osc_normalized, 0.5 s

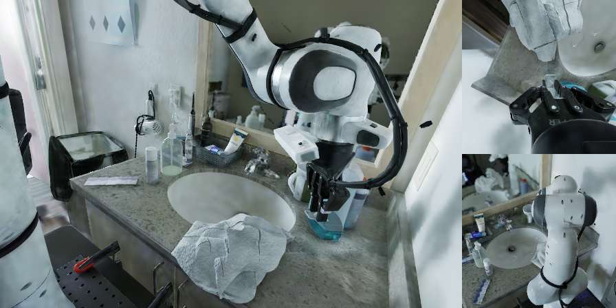R 419 -346 124, 2 -8 -100, 81 59 -3, 28. Camera -35 -369 403, 80 45 -39, 53 -84 11

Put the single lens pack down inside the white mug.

[0.175, 0.310, 0.058, 0.026, 0.063, 0.092, 1.00]
